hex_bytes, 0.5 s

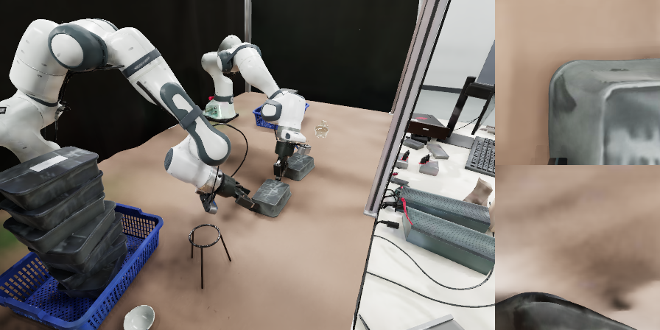R 22 605 767, 74 63 24, -35 6 93, 88. L 123 604 877, -19 91 -37, -40 -42 -81, 0. Camera 630, 0 51 86, 100 0 0

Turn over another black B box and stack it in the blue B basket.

71F8417A48937D54A00008047DF7F0800800800FFE
